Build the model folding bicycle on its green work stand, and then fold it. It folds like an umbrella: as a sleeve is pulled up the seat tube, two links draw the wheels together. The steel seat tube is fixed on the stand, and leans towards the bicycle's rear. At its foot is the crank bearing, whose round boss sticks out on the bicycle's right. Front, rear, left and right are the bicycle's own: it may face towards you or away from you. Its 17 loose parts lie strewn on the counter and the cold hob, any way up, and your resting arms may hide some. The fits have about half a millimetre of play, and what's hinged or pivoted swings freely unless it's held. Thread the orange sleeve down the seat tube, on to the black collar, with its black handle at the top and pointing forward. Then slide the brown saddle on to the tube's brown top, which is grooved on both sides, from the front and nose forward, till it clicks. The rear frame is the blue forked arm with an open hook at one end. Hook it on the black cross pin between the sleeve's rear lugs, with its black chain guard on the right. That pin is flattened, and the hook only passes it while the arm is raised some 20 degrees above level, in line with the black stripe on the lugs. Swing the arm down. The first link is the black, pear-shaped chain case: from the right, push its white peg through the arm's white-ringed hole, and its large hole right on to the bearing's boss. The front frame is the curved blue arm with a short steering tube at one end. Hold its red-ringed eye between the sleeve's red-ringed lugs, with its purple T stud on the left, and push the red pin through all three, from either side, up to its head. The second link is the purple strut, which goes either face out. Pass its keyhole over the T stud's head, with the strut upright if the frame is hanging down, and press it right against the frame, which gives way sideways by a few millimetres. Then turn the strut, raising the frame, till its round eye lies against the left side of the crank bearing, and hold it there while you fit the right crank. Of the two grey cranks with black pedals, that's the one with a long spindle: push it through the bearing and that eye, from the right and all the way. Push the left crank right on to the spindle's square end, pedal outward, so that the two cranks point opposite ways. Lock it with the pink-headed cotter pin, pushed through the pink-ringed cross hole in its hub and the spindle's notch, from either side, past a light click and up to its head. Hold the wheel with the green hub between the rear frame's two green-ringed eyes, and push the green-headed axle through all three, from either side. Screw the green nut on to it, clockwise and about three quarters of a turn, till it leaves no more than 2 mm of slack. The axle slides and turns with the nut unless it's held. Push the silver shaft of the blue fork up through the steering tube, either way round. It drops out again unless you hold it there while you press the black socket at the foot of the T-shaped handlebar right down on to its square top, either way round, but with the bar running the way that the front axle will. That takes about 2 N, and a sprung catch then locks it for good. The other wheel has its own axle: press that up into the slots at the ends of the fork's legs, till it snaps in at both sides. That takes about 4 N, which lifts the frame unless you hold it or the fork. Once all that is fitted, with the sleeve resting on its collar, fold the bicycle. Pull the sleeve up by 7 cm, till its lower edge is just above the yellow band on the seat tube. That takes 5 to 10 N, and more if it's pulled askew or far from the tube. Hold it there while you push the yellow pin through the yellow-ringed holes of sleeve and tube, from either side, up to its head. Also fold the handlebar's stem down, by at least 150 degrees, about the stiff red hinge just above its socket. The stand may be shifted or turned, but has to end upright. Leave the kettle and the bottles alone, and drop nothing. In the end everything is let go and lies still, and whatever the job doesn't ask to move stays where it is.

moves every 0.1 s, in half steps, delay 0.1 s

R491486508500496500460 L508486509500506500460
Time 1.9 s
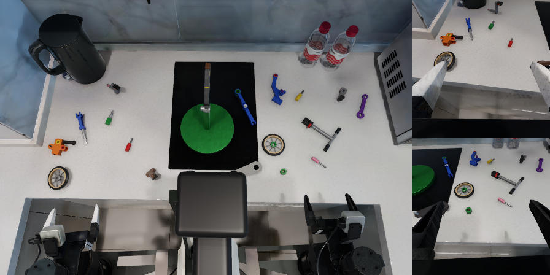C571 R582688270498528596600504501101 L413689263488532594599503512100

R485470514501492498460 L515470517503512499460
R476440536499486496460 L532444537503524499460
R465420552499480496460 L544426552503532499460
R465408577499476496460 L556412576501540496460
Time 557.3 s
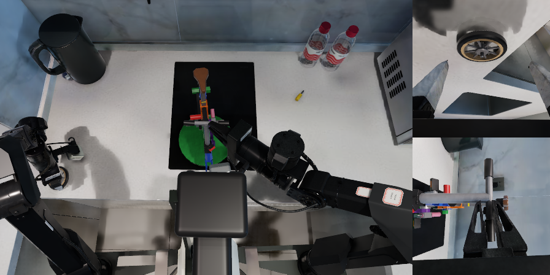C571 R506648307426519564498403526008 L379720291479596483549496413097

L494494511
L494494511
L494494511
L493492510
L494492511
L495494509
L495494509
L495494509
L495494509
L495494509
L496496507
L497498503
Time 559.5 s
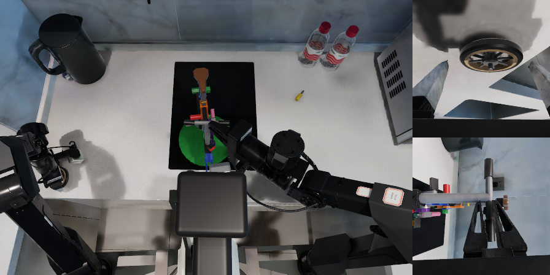C571 R506648307426519564498403526008 L375729291476596486548499412097

R499506497 L498520493
R499506497 L501510496
R499504497 L501504498
R499504497 L503504499498500499460
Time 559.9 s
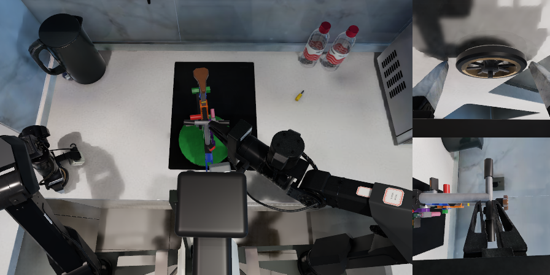C571 R506648307426519564497403526008 L374732290476596485548499412097

R499504497 L503504499498500499460
R499506497 L503504499499500497460
R499504497 L503504499499500497460
R499504497 L503504497498500499460
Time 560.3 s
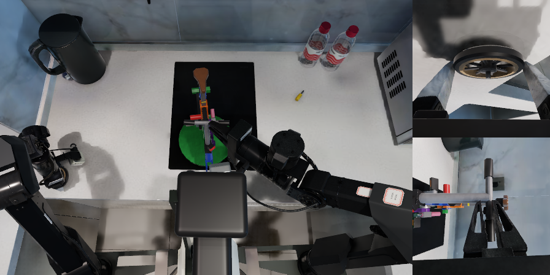C571 R506648307426519564497403526008 L374732290476596485548498412079

R499504497 L503504497498500499460
R499504497 L503502499
R499504497 L503502499
R499504497 L503504499
R499504497 L503504499
R499504497 L503504499
R499504497 L503504499
R499504497 L503504499
R499504497 L503504499
R501504498 L503502499
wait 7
L499492502
L498482506
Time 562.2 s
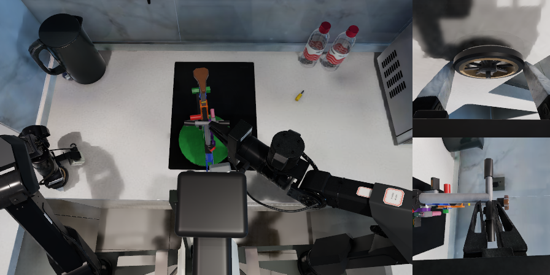C571 R506648307426519564497403526008 L374732290477596485548498412079

L505468510504500499490
L510456520510502501490
L533454542518506497490
L552456562527508494490
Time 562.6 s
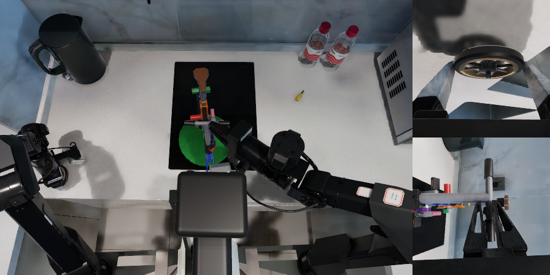C571 R506648307426520564497403526008 L376729292479597485547497412079

L582470580533514487490
L603480587539516483490
L621482587541520475490
L629480576538520472490
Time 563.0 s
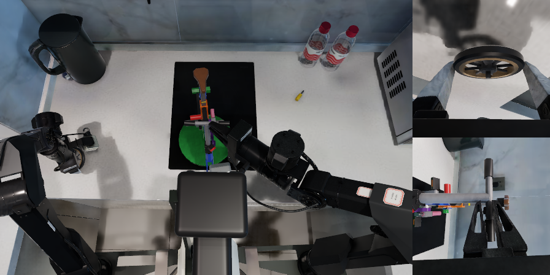C571 R506648307426520564497403526008 L393725307489599508541512409079

L634472566536520472490
L641466557535522469490
L646464536530522465490
L646466521526522464490
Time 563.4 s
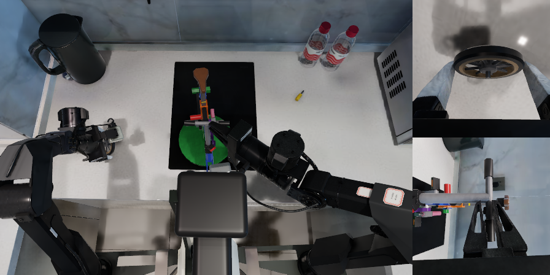C571 R506648307426520564497403526008 L420722319513594530533525409079

L647478494516524463490
L646488475507524464490
L639500452498524466490
L633504439494524467490
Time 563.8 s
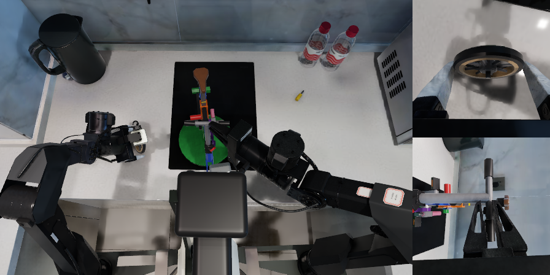C571 R506648307426520564497403526008 L449719318541584534526525407079

L618506426491524470490
L609504421490522472490
L595498419488522473490
L590496415487522475490
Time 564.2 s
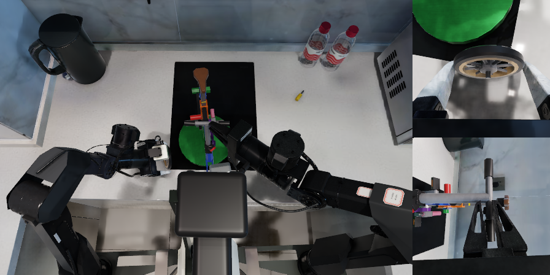C571 R506648307426520564497403526008 L472721304563575520515514402079

L587490423493522477490
L590486428498524474490
L590480453507520471490
L591478472516518469490
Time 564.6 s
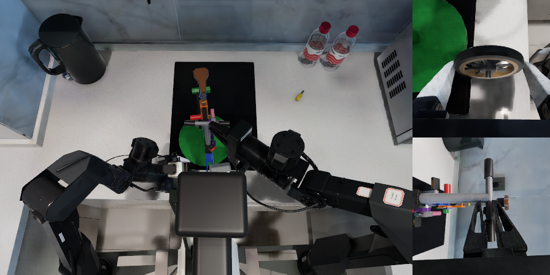C571 R506648307426520564497403526008 L490719290577563507502508400079

L578476493523512474490
L563476505524506478490
L539482508515502486490
L522488505509502490490
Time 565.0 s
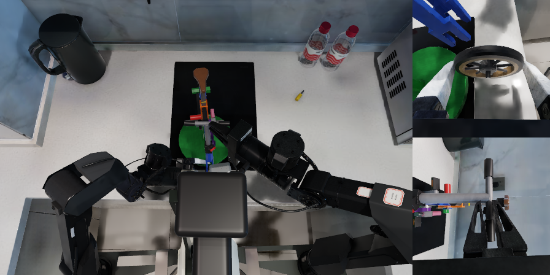C571 R506648307426520564497403526008 L504715289587548508497522402079

L509490505506500495490
L503490505
L501492503
L499492502
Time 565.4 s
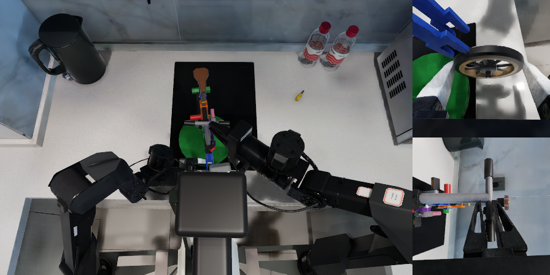C571 R506648307426520564497403526008 L506715289588546509497524403079

L499492502
L501490504
L501490504
L501490504
L499492502
L499492502
L499492504
L501490504
L501490504
L499492502
L499492502
L501492504
L501490504
L499492502
L499492502
L501492504
L501490504
L499492502
L499492502
L501490504
L501490504
L501486503501498498490
L501480503501496496490
L501478503501494496490
L501476504503494497490
L501480503
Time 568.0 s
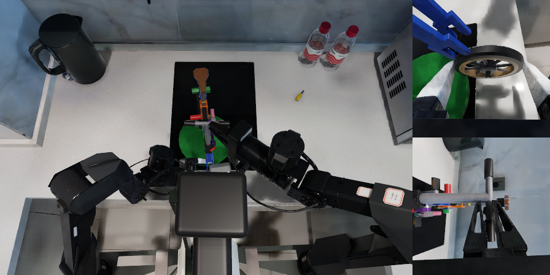C571 R506648307426520564497403526008 L506714289588546510500523403079

L501482503
L499486504
L499486504
L499486504
L499488504
L499488504
L499488504
L499488504
L499488504
L499490504
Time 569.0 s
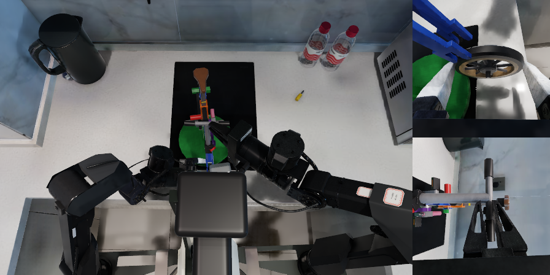C571 R506648307426520564497403526008 L506713289588546511500524403079

L499494502
hold
hold
hold
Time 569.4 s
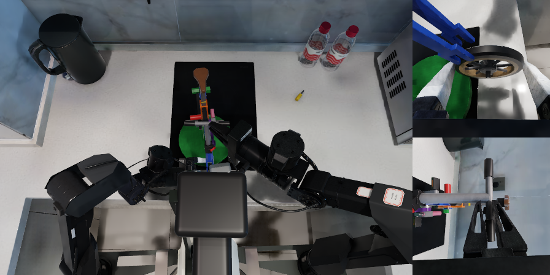C571 R506648307426520564497403526008 L506712289589545512501524403079

L501496503
L501496504
L500492506
L500486506
L500482506
L499480508
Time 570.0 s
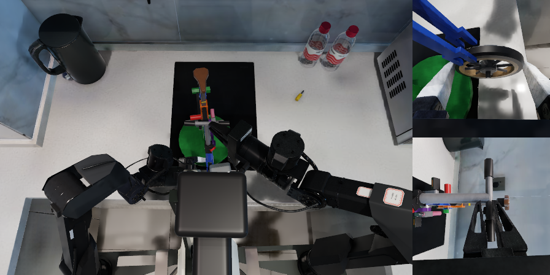C571 R506648307426520564497403526008 L506710290588545512501524403079

L499482508
L501482509
L499484508
L499482508
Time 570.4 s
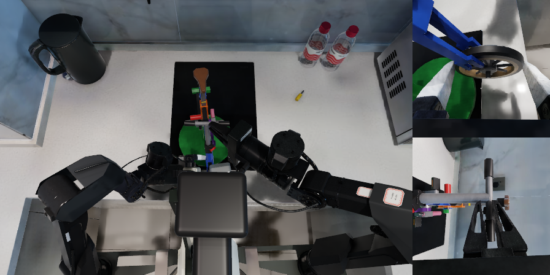C571 R506648307426520564497403526008 L506708290588545512501524403079

L499484508
L500488506
L499494504
hold
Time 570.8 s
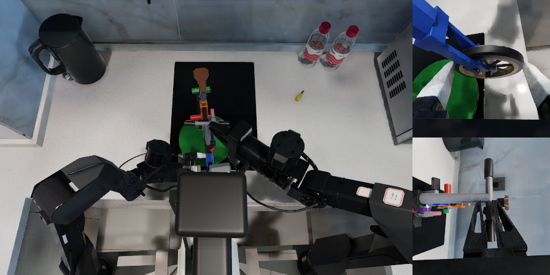C571 R506648307426520564497403526008 L506705291589545512501524403079

hold
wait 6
L499498502
L499494502
L499494502
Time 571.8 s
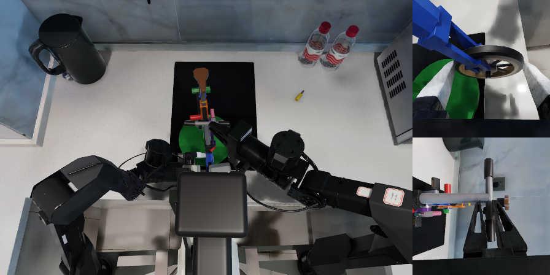C571 R506648307426520564497403526008 L506705292588545512501524403079

L497496501
L500498500
L503498499
L504500499
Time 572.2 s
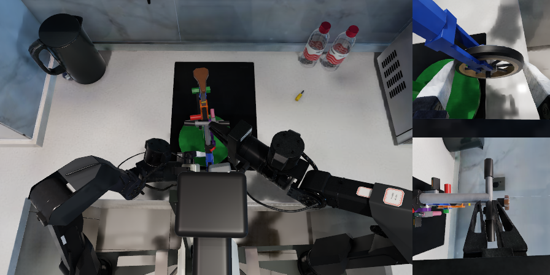C571 R506648307426520564497403526009 L506704292588545513501524403079

L504500501
L500500500
L498500499
L499500497
